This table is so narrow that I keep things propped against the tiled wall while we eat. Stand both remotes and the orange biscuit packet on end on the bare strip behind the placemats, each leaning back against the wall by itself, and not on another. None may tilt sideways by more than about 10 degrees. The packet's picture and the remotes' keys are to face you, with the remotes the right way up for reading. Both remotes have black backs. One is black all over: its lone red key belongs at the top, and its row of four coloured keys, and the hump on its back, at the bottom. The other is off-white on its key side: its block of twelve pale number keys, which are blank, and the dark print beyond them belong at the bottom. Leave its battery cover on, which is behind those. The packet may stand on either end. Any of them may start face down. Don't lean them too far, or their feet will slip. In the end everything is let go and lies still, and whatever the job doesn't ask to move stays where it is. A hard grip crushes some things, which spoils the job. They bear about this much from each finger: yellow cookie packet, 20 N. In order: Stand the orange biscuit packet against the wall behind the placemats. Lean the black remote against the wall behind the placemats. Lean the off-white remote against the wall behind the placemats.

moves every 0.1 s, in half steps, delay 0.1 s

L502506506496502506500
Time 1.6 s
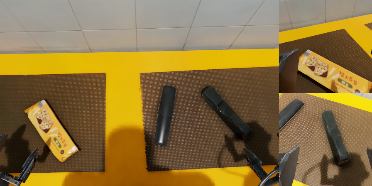C576 R568632258471560575593500536080e567626192 L429634260536526589593496463080e444643195

L505510512495506510500
L514528527484518533500
L522544541477530553500e450466495
L531556544476542570500e438456498
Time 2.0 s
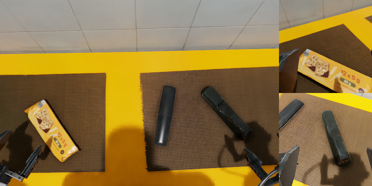C576 R568632258471560575593500536080e567626192 L431637263539535585590504457080e441641195

L541558542478554575500
L538552532484560575500
L535546522486564575500
L527536510488568571500
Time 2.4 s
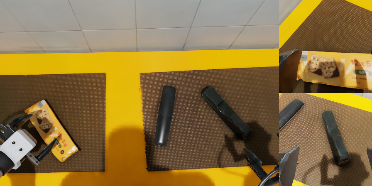C576 R568632258471560575593500536080e567626192 L437646269541564565562533428080e430633197

L520528505490570571500
L512522501490572569500
L508518498490572569500e457432545
L500514494490572569500e463424544
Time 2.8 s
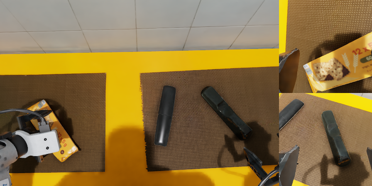C576 R568632258471560575593500536080e567626192 L441651270533584542507543410080e421624204

L496512492492570567500
L486508493492568567500
L480504493492568571500
L472500494492562569500
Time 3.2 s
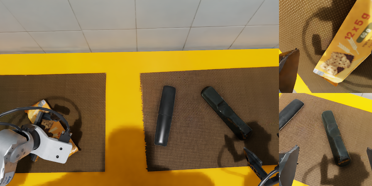C576 R568632258471560575593500536080e567626192 L441654268510596526452527417080e416611212

L470496494494558562500
L476494499497538544500
L482492505502524528500e503464514
L490494507503510512500
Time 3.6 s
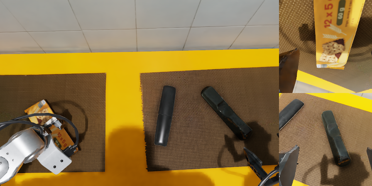C576 R568632258471560575593500536080e567626192 L437654265485597521423501437080e416602218

L495490512506504506500
L499486518510502501500
L497488516508500502500
L497488516508500502500
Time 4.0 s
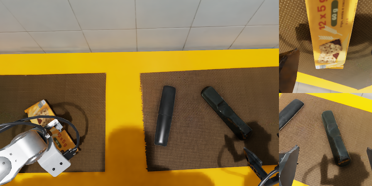C576 R568632258471560575593500536080e567626192 L436655265482596521421498439080e416599219

L497488514506500502500
L497490512
L496494508
L498498504
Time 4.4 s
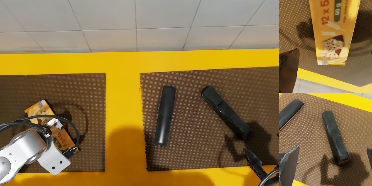C576 R568632258471560575593500536080e567626192 L436654266482596523420499440080e416599219

hold
hold
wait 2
L496512504
L491526511
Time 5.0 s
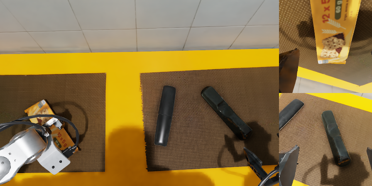C576 R568632258471560575593500536080e567626192 L436654267482595524420500440080e417598220

L483544515498496500500
L477556515498492498500
L477562511498488496500
L485562513502488492500
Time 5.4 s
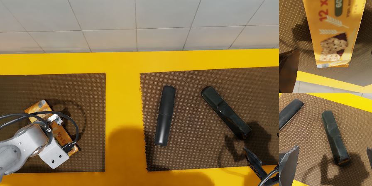C576 R568632258471560575593500536080e567626192 L433661269479595522420496441080e421587228

L492542529508494496500
L492534527506496498500e503524524
L493522520506496498495
L497508520506498498495
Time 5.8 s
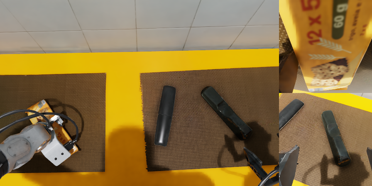C576 R568632258471560575593500536080e567626192 L431670270480596520422497438079e425588236

L497500514506500500492
L496502504502498500492
L494502498500498500492
L494500498500496500492
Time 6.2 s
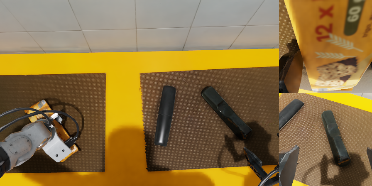C576 R568632258471560575593500536080e567626192 L431671272481596523421499438069e425589237

L494500496500498500492
L496502496500498500492
L496502498500498500492
L498502498500498502492
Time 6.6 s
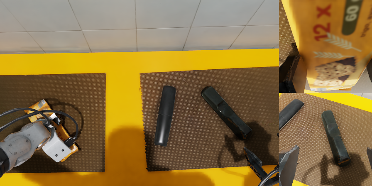C576 R568632258471560575593500536080e567626192 L431671272481595523422500438060e424589236

L498500498500498500492
L498500498500500500492
L500500498498500500495
L500500498498500500495
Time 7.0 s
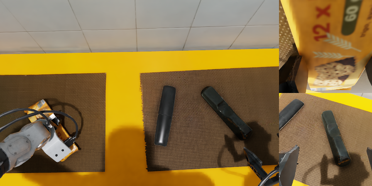C576 R568632258471560575593500536080e567626192 L430671272481595523422500437058e424589236

L500500498498500500506
hold
hold
hold
